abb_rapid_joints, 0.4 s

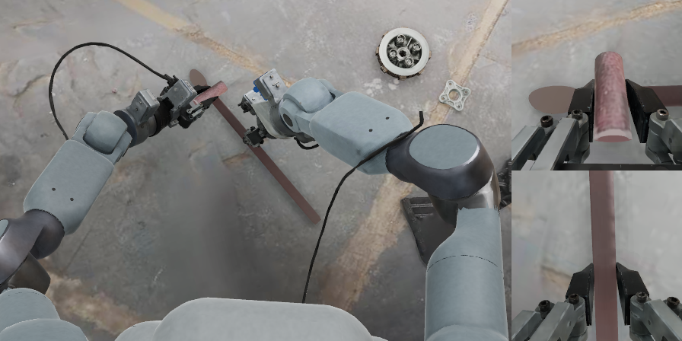R joints -5 83 -87 45 95 -30 -9, 468 45 15, 1 36 -93, 66 -70 -27, 20. L joints 37 -63 22 -44 -27 -7 28, 556 133 36, 53 -60 -60, -75 -67 1, 26. Camera 104 8 1442, 20 1 -98, 6 -100 0
T_ROB_R: MoveAbsJ [-4.6,82.6,-87.1,45.3,95.2,-30.5,-8.9], vmax, fine, tool0;
T_ROB_R: g_MoveTo 19.7;
T_ROB_L: MoveAbsJ [37.0,-62.7,21.7,-43.7,-27.5,-7.0,28.2], vmax, fine, tool0;
T_ROB_L: g_MoveTo 26.3;

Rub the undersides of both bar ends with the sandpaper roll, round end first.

T_ROB_R: MoveAbsJ [-4.6,82.7,-87.1,45.2,95.2,-30.6,-8.6], vmax, fine, tool0;
T_ROB_R: g_MoveTo 0.0;
T_ROB_L: MoveAbsJ [34.8,-63.6,21.5,-38.7,-27.6,-8.2,30.2], vmax, fine, tool0;
T_ROB_L: g_MoveTo 0.0;
